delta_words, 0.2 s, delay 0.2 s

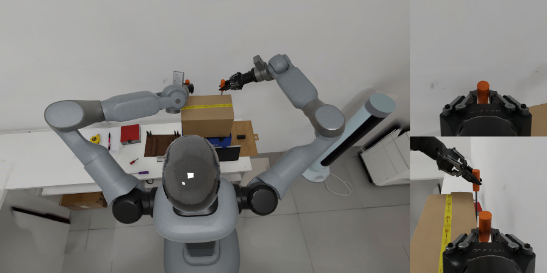R 78 840 766, -84 53 7, 8 -1 100, 21. L -86 817 767, 11 59 80, 99 1 -15, 22. Camera 1323, 0 87 50, 100 0 0

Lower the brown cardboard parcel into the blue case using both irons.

R right 1 down 13 tipaway 0 close 21 L down 16 near 2 tipnear 1 close 22
